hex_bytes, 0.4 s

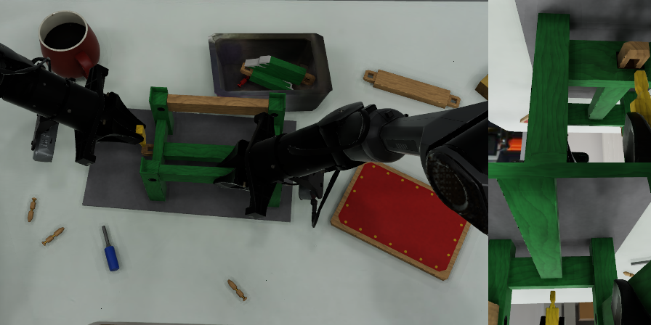R -26 868 360, -68 73 7, -9 1 -100, 14. L -158 859 424, 70 72 -4, 4 1 100, 13. Camera 955, 0 92 40, 100 0 0

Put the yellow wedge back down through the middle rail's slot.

800800800800800800FFF8018088098097FC7FEFFF
